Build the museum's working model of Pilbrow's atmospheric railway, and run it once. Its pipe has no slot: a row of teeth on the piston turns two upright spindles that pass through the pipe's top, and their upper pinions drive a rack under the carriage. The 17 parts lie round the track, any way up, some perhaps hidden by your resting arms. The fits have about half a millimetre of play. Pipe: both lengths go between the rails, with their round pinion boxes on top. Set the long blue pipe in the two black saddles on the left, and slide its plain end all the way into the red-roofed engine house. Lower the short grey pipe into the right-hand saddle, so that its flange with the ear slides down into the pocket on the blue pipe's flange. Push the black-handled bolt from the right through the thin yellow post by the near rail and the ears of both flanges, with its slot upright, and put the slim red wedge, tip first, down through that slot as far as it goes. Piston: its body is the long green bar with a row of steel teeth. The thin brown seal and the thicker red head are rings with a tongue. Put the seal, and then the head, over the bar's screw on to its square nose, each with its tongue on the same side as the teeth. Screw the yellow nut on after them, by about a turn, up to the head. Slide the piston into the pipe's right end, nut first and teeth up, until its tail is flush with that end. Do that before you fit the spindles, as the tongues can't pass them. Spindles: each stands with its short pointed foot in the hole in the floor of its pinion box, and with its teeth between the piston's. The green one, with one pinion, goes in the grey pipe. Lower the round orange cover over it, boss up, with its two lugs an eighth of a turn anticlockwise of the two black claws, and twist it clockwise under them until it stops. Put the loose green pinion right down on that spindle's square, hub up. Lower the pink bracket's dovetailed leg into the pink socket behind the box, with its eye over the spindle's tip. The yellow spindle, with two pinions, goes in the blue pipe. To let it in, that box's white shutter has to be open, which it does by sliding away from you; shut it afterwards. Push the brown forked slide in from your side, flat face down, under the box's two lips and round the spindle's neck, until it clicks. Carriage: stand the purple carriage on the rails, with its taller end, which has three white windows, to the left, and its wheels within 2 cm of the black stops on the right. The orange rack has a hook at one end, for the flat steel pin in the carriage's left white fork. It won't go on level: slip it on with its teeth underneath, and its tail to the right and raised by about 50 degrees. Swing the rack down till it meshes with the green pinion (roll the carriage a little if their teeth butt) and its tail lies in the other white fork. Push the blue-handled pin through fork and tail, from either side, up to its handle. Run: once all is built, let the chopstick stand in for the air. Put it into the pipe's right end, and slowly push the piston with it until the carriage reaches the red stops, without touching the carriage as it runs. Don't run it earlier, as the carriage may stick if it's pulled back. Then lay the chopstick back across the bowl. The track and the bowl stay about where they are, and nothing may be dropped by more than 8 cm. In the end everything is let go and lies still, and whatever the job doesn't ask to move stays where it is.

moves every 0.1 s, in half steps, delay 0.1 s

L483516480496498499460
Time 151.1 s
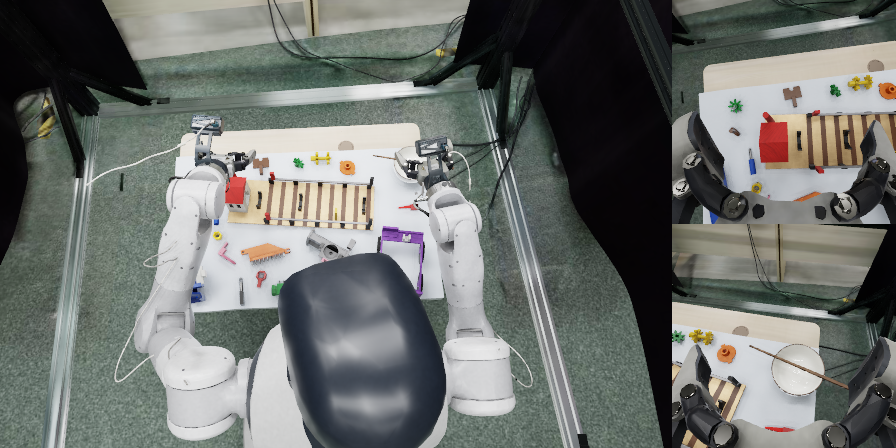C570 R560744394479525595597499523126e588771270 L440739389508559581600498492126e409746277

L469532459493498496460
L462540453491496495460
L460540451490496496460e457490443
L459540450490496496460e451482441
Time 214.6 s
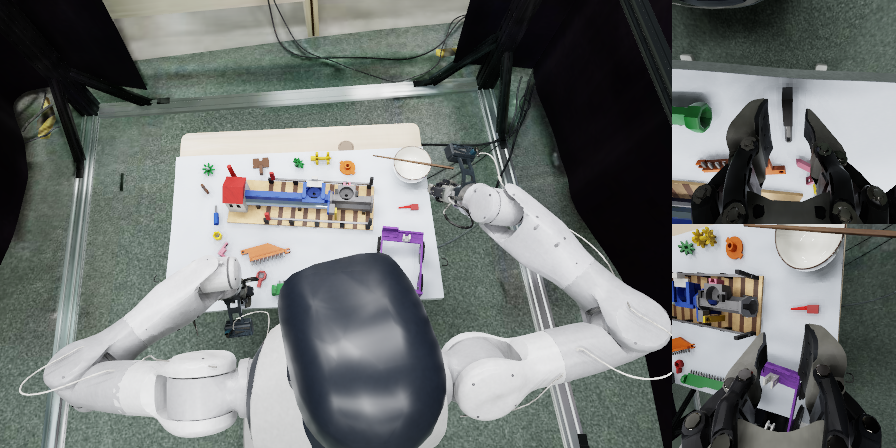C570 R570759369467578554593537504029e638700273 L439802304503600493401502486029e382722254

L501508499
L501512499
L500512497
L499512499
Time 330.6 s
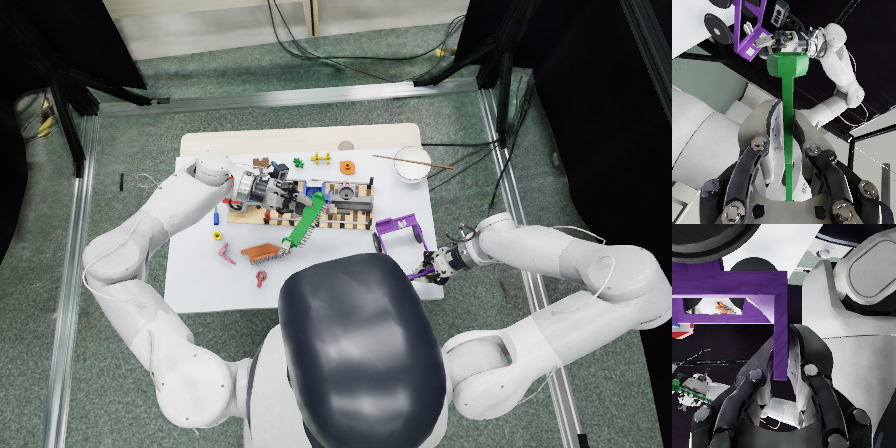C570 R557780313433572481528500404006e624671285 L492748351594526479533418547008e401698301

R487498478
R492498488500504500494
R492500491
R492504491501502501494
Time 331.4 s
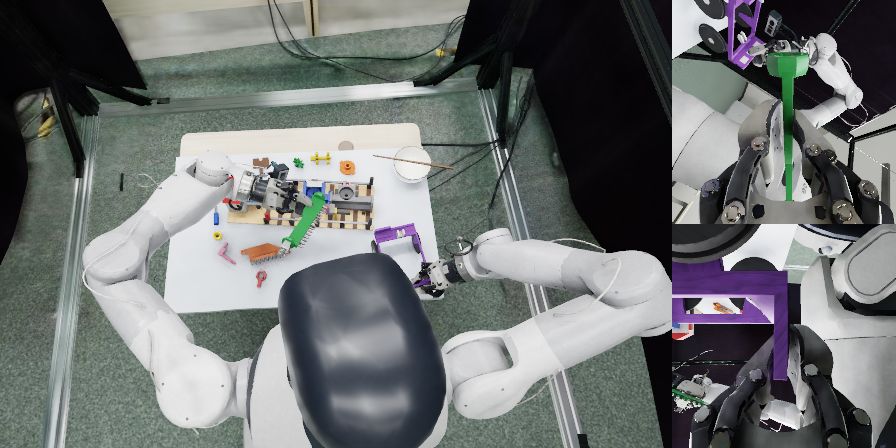C570 R555781307432571484523500403006e625671283 L492748351594526479533418547008e401698301

R497500497
hold
hold
R497502500
R497504500
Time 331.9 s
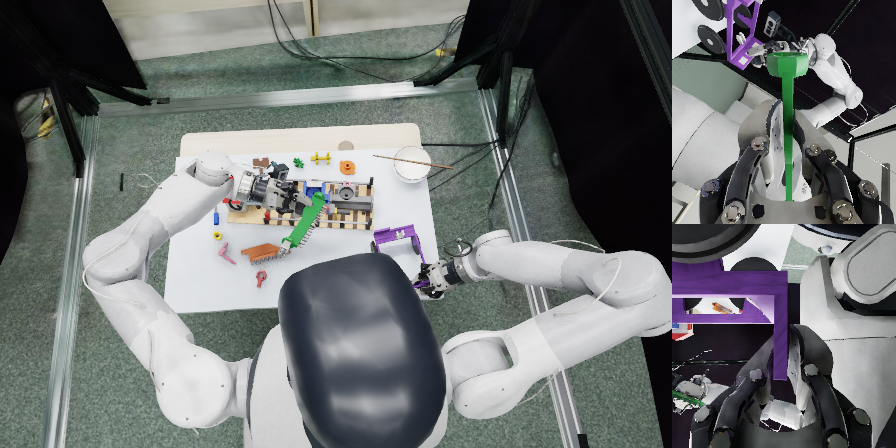C570 R554781306432571484523500403006e625671283 L492748351594526479533418547008e401698301

R500506500
R500500500
R500500500
hold
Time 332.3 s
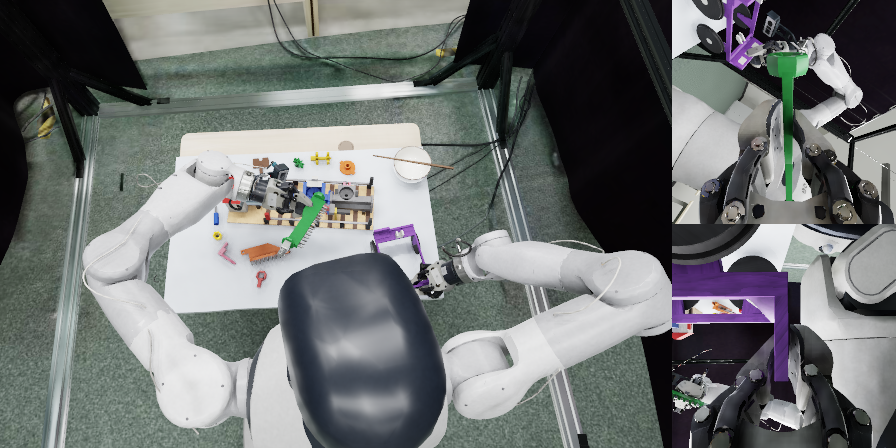C570 R554782306431571484523500403006e626672283 L492748351594526479533418547008e401698301

hold
R500500500500500500522
R500500500500500500522
R500500500500500500517
hold
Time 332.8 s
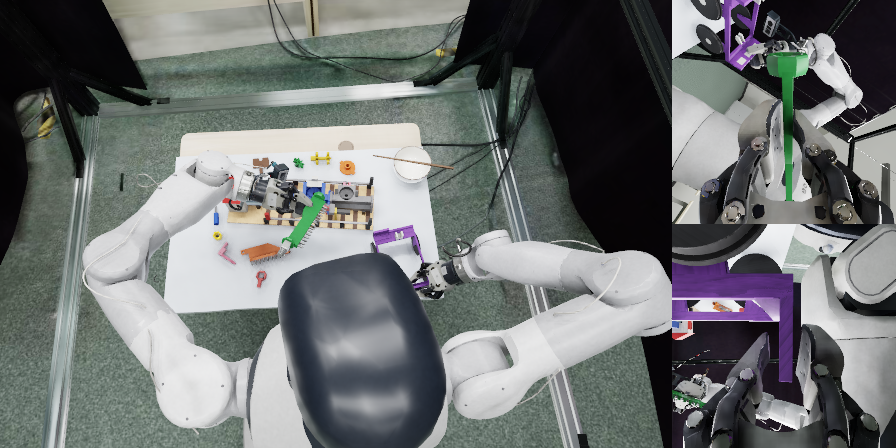C570 R554782306431571484523500403025e626671283 L492748351594526479533418547008e402698301

hold
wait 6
R509478502 L529500491494500492493
R517458505 L557500481488500484493
R515464508 L547504480488502487493
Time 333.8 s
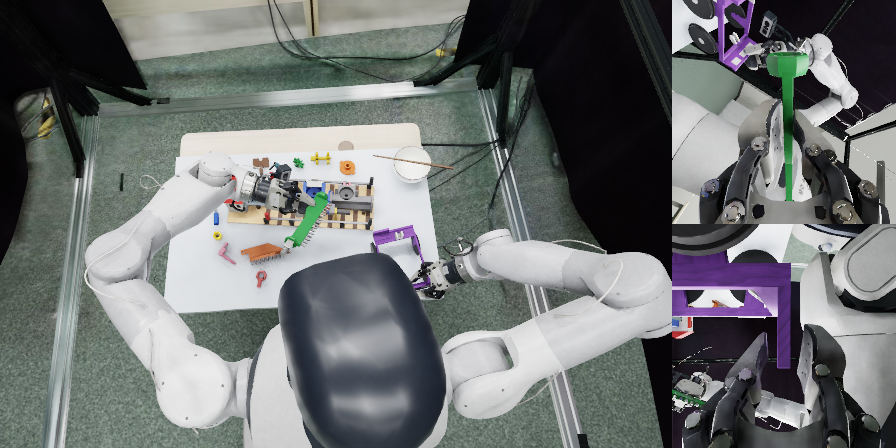C570 R555779306431571484523500403027e625670282 L496747350595521479529418550008e403700302

R505476507512492505500 L546504482488500487493
R498480506520484510500 L558500482485500484493
R495486506515488508500 L548502482489502488493
R493486507518486510500 L519502493497500495493e506520500
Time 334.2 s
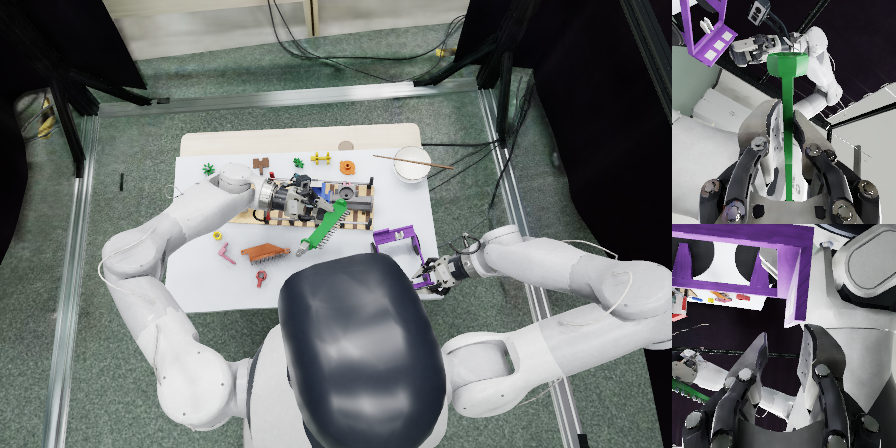C570 R556774308430569485529509405027e626667277 L507748347597509476522421557008e406705304

R492484509526480513500 Le497512495
R491484513528480514500
R489484512529480515500
R489486512531482514500
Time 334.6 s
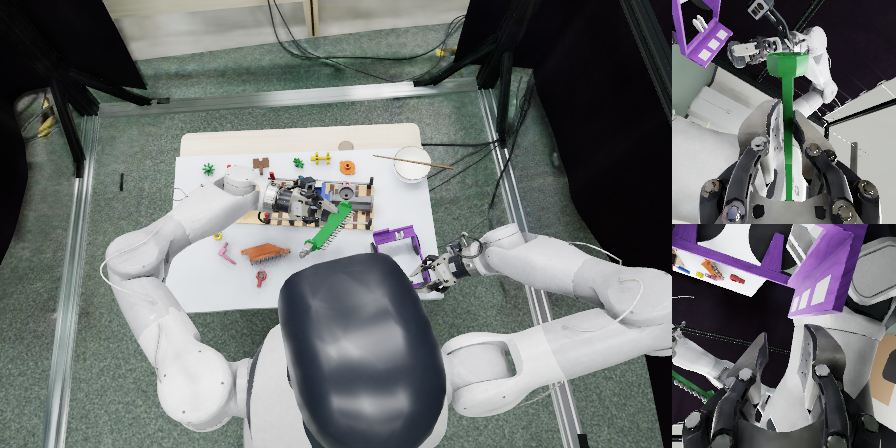C570 R554771309426566487541529413027e628670275 L508748346597507477520421558008e407707304

R491486510529482512500
R488484508531480514500
R488484511532480512500
R488486511532482512500
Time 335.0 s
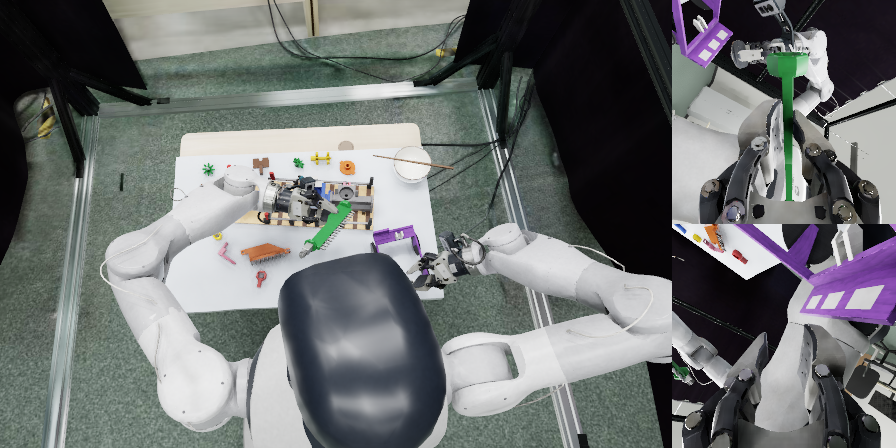C570 R552768311421561490549551429027e631672273 L508748346597507477520421558008e407707304

R488486511532482512500
R488486511530482511500
R488486511532482512500
R488486511532484512500
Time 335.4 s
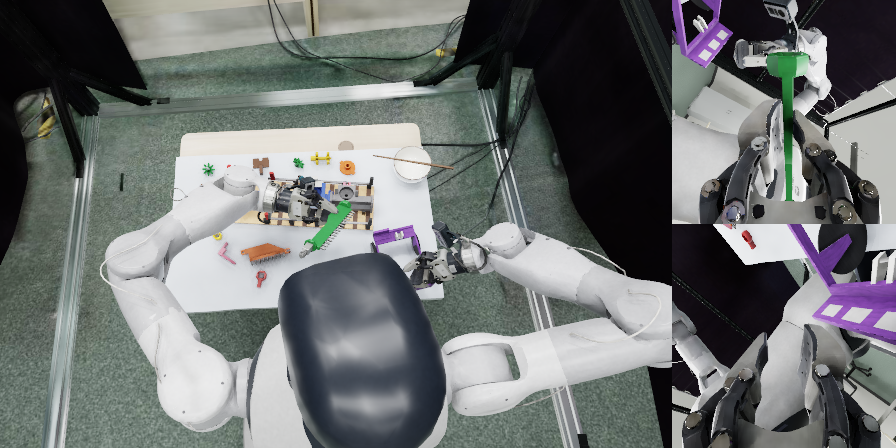C570 R549766313418556493552569450027e632675271 L508748346597507477520421558008e407707304

R488488511533484511500
R488488511533484511500
R487486512533486511500
R487488512535486509500e504510498
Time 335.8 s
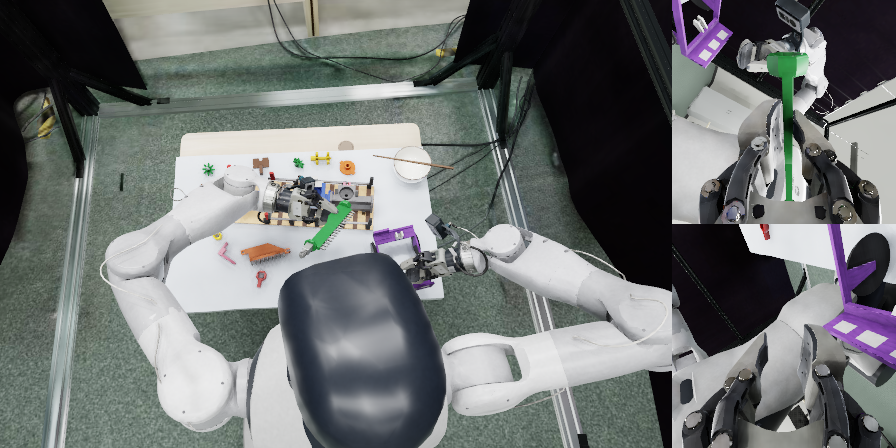C570 R547763315414551496550583475027e634679269 L508748346597508477520421558008e407707304

R486488509535486509500e503510500
R486488506535486509500
R485488508535486509500
R485488508535486509500
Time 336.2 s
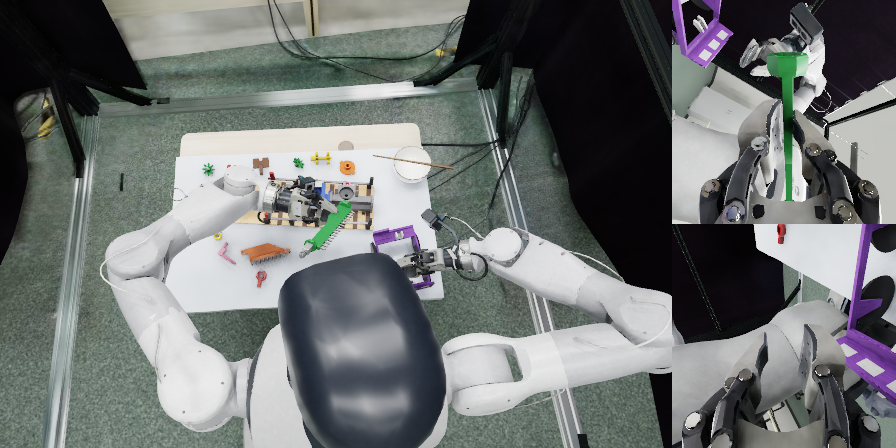C570 R544761317411546499546589503027e635682269 L508748346597508477520421558008e407707304

R486488509535486509500
R488488508530490508500
R489490509529492507500
R490492505522492506500
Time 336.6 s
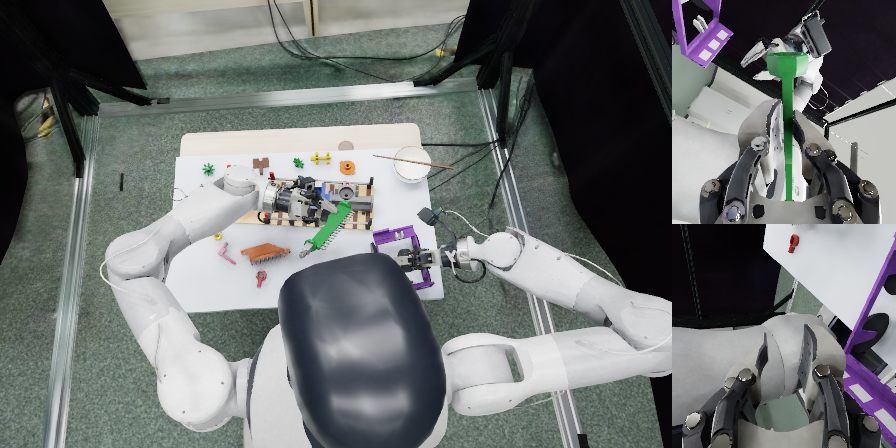C570 R541759319409541502540587528027e637687267 L508748346597508477520421558008e407707304

R490490505522492506500
R491492508527492505500
R492492509524494506500
R496494504511498502500e499502501
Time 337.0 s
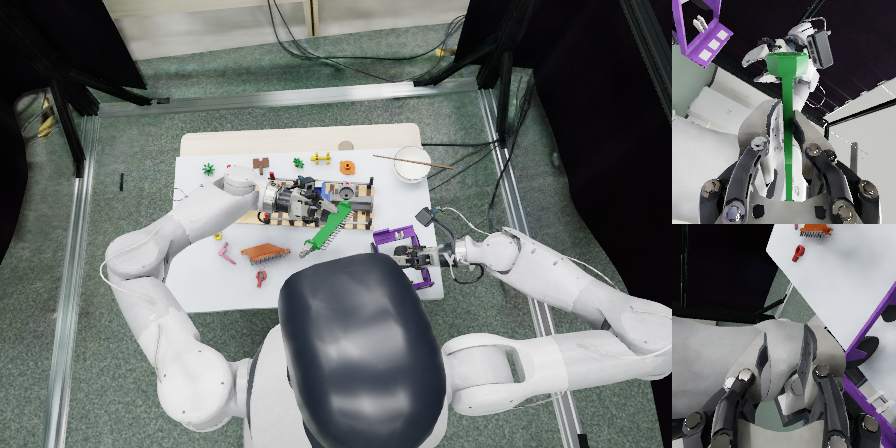C570 R539757320407537503534582546027e638691266 L508748346597508477520421558008e407707304

Re499492504
hold
hold
hold
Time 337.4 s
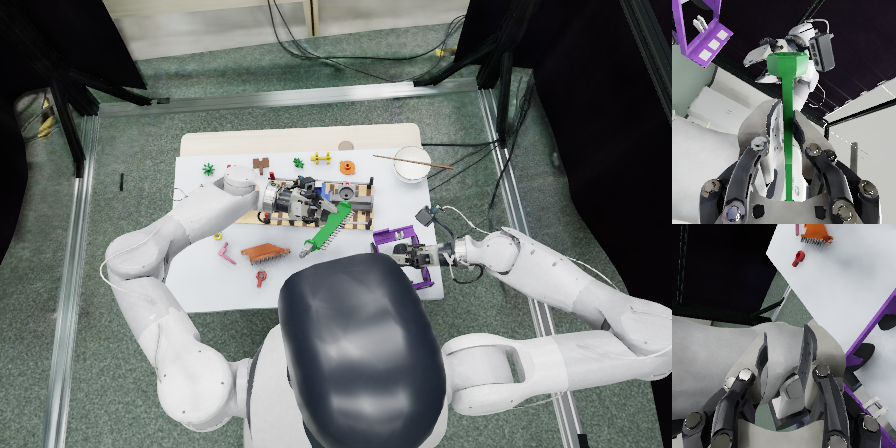C570 R539757321407536504534581548027e638691266 L508748346597508477520421558008e407707304

R493496502516496503500
R489492506532492507500 L500500497
R485486508536490508500
R485486511536492508500
R485484514537494509500
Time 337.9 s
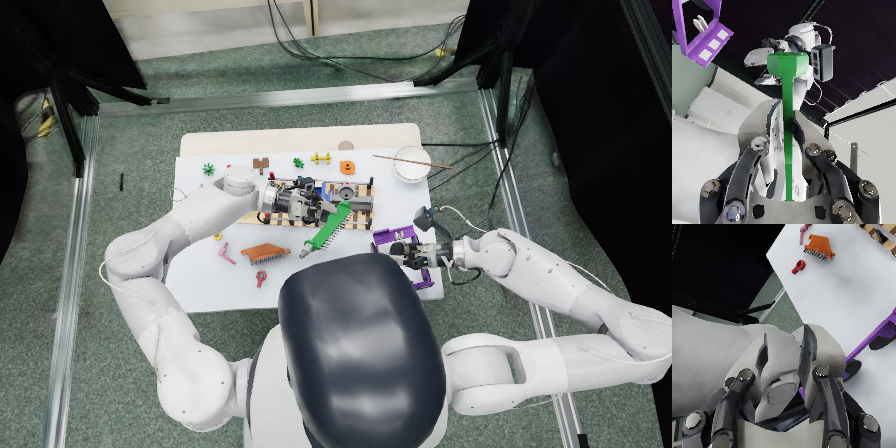C570 R537756322405532506528569566027e639697264 L508748346597508477520421558008e407707304

R485484514537494506500
R487486512537494506500
R485484511539494508500
R485486511537496506500
